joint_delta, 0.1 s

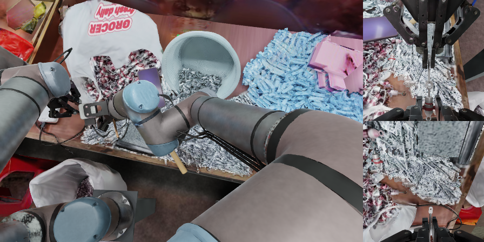R joints 126 -73 124 -174 -63 -34, 324 298 120, 13 66 -74, -98 19 -1, 8. L joints 102 -96 126 -111 -110 -64, 339 371 125, -7 -35 -93, -98 19 0, 21. Camera 73 -9 753, 35 4 -94, 4 -100 -3

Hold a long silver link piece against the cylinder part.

R501504499497499502493 L500500500500500500479
